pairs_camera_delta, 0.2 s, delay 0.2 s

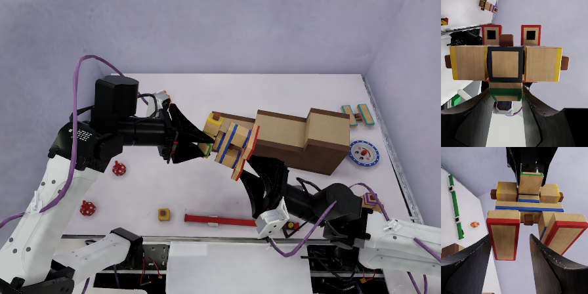R 52 43 583, -91 -41 3, 30 -71 -64, 45. L -32 -5 555, 88 1 48, 33 -73 -60, 31. Camera 836, -2 -51 -86

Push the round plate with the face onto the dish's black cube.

R: position x=+35 y=+12 z=-5 rotation rx=-4.5 ry=+2.6 rz=+1.2 grip=+1 | L: position x=-1 y=+1 z=-6 rotation rx=+0.8 ry=+1.0 rz=+0.1 grip=-31
